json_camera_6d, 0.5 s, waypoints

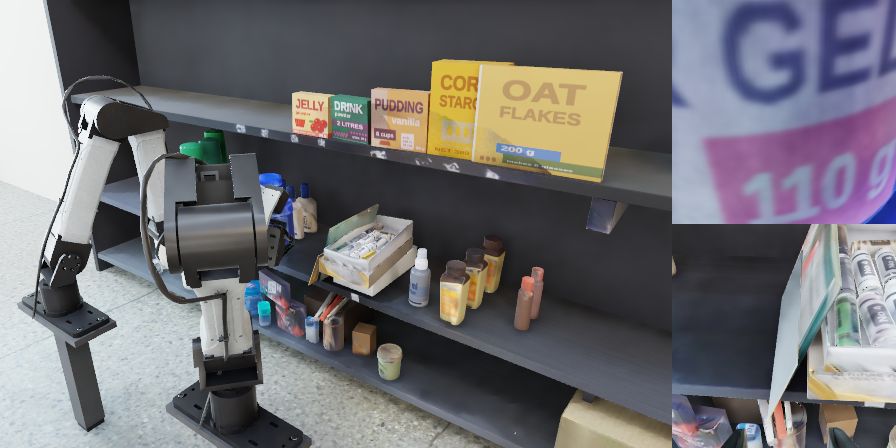R -97 30 973, 49 0 87, 85 21 -47, 27. L -144 -11 1208, 87 -7 49, 49 32 -81, 83. Camera 565, 0 -92 -40
{"right": {"position": [-0.097, 0.030, 0.973], "rotation": [0.185, -0.977, -0.106, 0.854, 0.213, -0.474], "gripper": 0.027}, "left": {"position": [-0.144, -0.011, 1.208], "rotation": [0.101, -0.944, -0.315, 0.489, 0.323, -0.810], "gripper": 0.083}}

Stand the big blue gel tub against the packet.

{"right": {"position": [-0.097, 0.030, 0.973], "rotation": [0.185, -0.977, -0.105, 0.854, 0.212, -0.475], "gripper": 0.027}, "left": {"position": [-0.081, 0.004, 1.178], "rotation": [0.115, -0.913, -0.391, 0.053, 0.399, -0.916], "gripper": 0.042}}
